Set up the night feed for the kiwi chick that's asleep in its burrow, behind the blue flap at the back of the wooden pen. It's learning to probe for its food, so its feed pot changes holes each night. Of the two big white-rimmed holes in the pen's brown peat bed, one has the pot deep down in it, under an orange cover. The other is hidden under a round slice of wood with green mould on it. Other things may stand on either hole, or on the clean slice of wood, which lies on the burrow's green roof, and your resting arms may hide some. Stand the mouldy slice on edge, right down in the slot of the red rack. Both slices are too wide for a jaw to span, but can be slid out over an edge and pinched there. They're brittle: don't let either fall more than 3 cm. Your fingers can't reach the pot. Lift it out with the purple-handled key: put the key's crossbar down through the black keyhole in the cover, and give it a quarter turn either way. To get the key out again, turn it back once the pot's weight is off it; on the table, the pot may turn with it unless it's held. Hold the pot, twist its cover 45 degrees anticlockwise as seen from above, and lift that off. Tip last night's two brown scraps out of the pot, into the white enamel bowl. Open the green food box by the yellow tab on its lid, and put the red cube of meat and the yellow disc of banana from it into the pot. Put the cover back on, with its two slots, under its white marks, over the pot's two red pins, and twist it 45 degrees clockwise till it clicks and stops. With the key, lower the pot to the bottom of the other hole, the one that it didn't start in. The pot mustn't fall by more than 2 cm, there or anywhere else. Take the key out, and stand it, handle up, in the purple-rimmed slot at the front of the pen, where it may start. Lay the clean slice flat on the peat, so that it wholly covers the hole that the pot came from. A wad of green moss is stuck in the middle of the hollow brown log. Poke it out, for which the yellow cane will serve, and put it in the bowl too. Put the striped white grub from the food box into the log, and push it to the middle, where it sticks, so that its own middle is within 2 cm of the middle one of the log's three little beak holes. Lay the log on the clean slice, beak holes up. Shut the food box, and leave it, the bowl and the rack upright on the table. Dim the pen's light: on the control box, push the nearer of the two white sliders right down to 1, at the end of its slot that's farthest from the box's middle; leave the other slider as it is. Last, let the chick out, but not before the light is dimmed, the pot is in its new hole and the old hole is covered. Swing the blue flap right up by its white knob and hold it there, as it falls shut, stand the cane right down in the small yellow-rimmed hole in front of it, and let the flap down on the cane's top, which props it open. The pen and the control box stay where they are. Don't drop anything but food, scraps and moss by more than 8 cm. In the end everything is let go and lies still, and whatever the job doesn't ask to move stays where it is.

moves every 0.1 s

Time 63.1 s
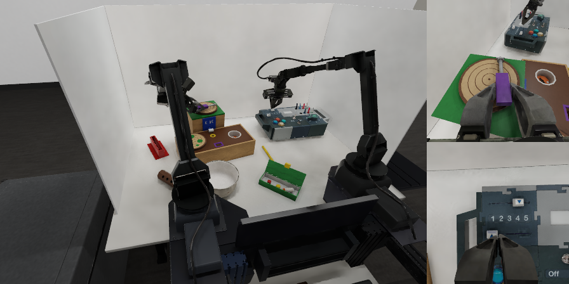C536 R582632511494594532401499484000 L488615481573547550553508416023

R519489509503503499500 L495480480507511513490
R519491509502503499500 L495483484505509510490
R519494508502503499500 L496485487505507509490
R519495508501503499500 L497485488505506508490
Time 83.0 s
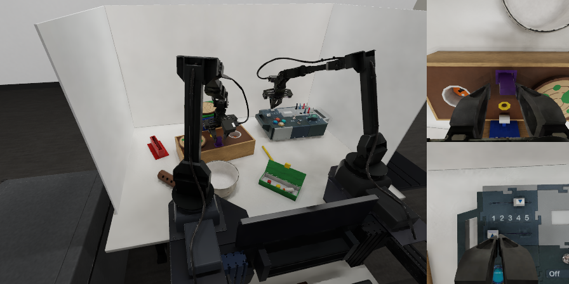C536 R582632511494594532401499484000 L509637445501600502406502466040

L497505493
L497503494
L497503494
L497502495
L497502495
L497502496
L497502496
L497502496
L497502496
L497502496
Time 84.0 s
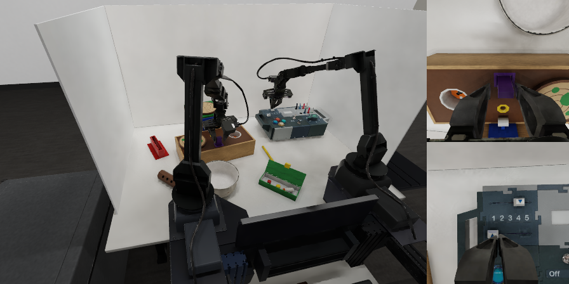C536 R582632511494594532401499484000 L509638444500600501406501466040

L498501497
hold
hold
L499499500500500500460
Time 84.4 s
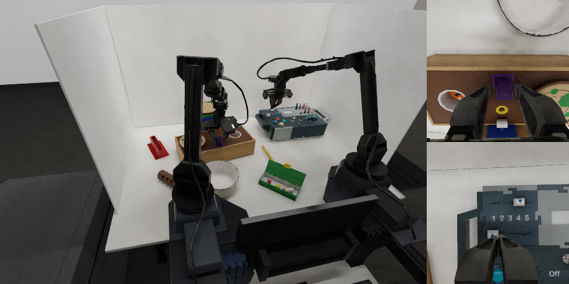C536 R582632511494594532401499484000 L508638444500600500406500466033

L499499500500500500460
L500499500500500500475
L501499500500500499478
L502499500500500499478
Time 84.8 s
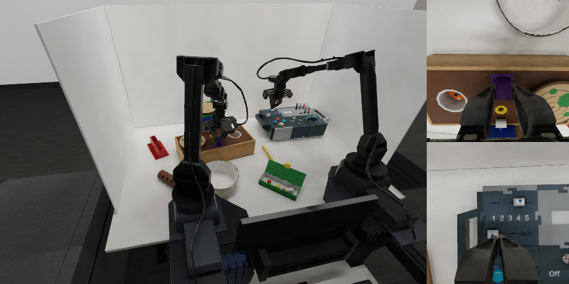C536 R582632511494594532401499484000 L508638444500600500406500465023

L502499500500500500478
hold
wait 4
L501476500501501499490
L501452500502501499490
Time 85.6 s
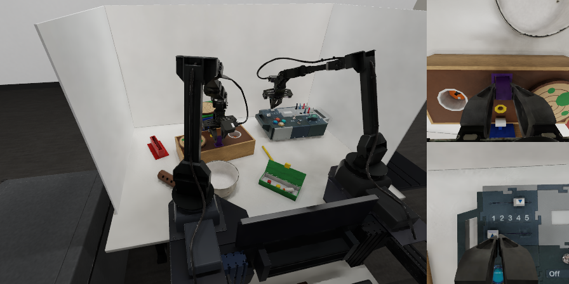C536 R582632511494594532401499484000 L508635443500600500406500465023

L501435501
L501433502
L509455509501493500490
L516475516500486500490
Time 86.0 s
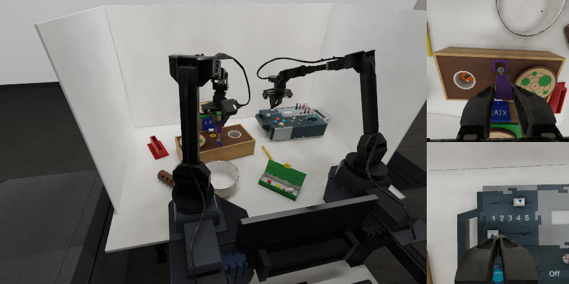C536 R582632511494594532401499484000 L508617444500600500409500459023

L520488521500482500490
L522492522500482500490
L522494523501482499490
L522494523502482499490
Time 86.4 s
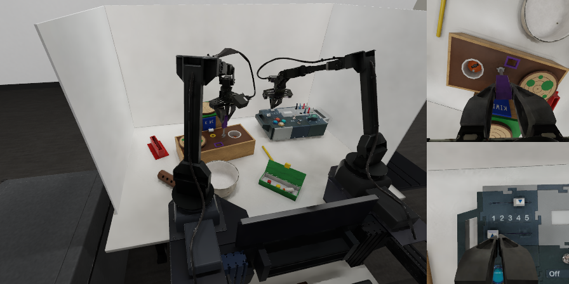C536 R582632511494594532401499484000 L515615451500600499421499438023

L522497523501481499490
L523498523501481499490
L521500521501483499490
L519500519502486499490
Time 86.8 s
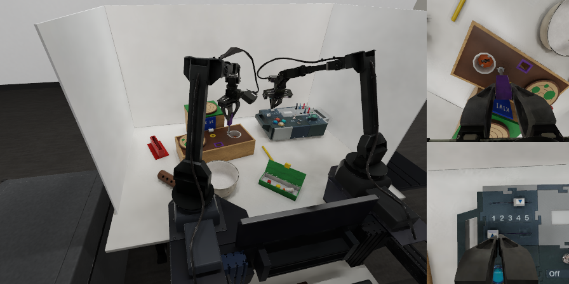C536 R582632511494594532401499484000 L521616457500600499438499421023

L516500516502488499490
L511498511502493499490
L509498509502495499490
L509498509502495499490
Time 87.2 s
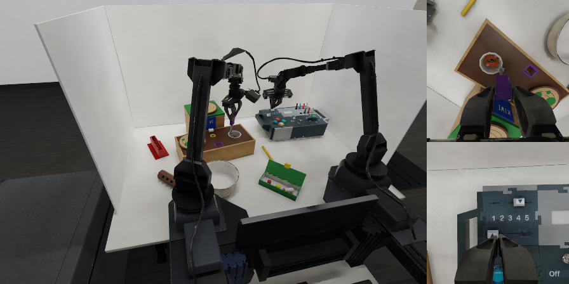C536 R582632511494594532401499484000 L524617461500600499448499415023

L511498510502495499490
L510498509502495499490
L510498509502495499490
L510498509502495499490
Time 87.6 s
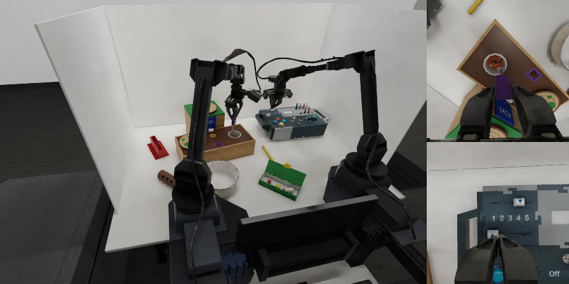C536 R582632511494594532401499484000 L526619463500600499453499412023

L509497508502496499490
L506496506
L505495505
L504494504
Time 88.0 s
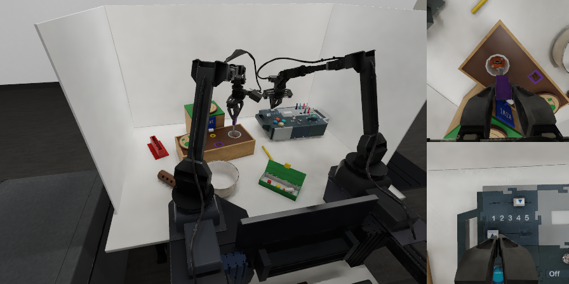C536 R582632511494594532401499484000 L527619463500600499456499410023

L504494504
L504494504
L504495503
L504495503
L504494504
L504495503
L504495503
L504495503
L504495503
L504495503
L504495503
L503495503
L503495503
L503495503
L503501503501501498490
L503507503501503498490
L502511503500503498490
L501512501499503498490
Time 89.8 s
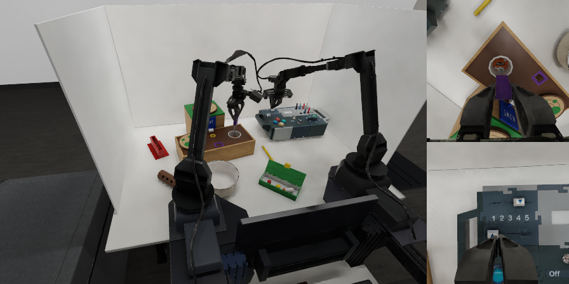C536 R582632511494594532401499484000 L528621465502600500454501411023

L500512500498502498490
L499508499
L497508500
L497509500500501499490
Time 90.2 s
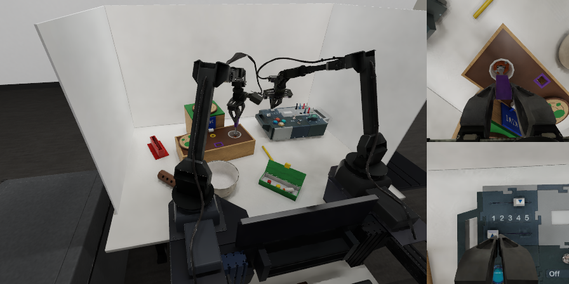C536 R582632511494594532401499484000 L529623465503600499452501412023

L497510500499502499490
L497510500
L496507500
L497504500
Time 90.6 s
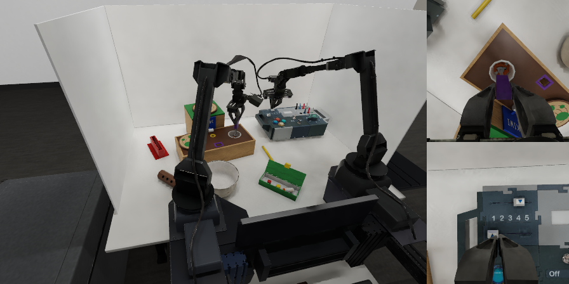C536 R582632511494594532401499484000 L529625465504600499451501413023

L496502499
L496502500
L497502499
L497502499
L497501500
L496501500
L497501499
L497501499
L497501499
L497501499
L497501499
L497501500
hold
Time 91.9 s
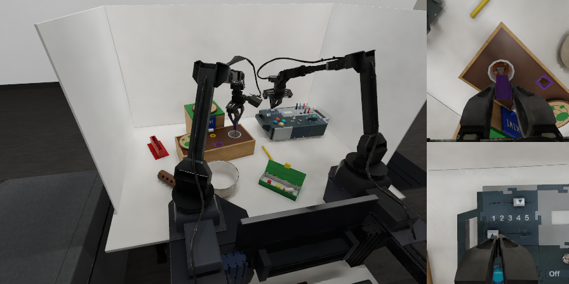C536 R582632511494594532401499484000 L528626465504600498451500413023

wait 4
L499499500
L498500501
L499502501
L499505501
L499508500
L500510500
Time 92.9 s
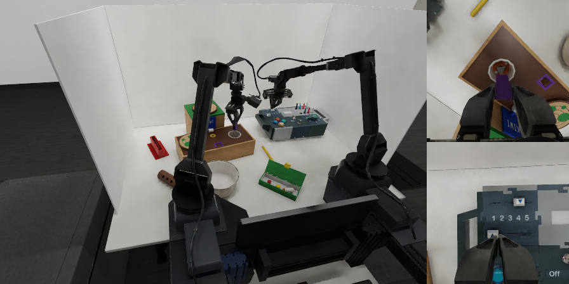C536 R582632511494594532401499484000 L528627465504600499451501413023

L500511499
L500511499
L500507500
L500505500
